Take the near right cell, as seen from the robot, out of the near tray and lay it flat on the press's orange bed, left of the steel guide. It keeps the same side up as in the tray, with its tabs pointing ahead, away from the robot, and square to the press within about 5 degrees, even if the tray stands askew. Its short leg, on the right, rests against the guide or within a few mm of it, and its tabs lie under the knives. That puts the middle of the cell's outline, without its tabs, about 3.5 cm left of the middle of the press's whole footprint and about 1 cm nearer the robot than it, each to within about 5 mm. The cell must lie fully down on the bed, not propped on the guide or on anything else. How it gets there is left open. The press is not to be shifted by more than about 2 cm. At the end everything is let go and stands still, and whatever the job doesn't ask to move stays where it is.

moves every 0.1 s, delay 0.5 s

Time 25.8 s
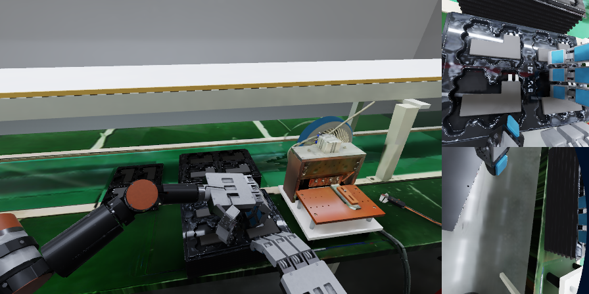C530 R531639312487598518474514404141e615640224 L509626353479597514566503575078e407599304 E500530

L501496498
L500496498
L500496498
L501495497
L501494497
L501494497
L501495495
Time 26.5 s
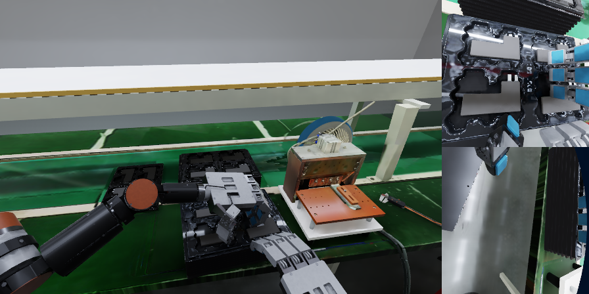C530 R531639312487598518474514404141e615640224 L509625352479597514566503575078e406599304 E500530

L502495494
L502495493
L502495493
L501497494
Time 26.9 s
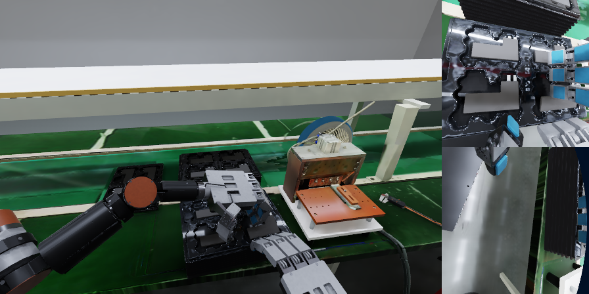C530 R531639312487598518474514404140e615640224 L510622351479597514566503575078e406598305 E500530

L501499495
L501500497
L501500497
L500500497
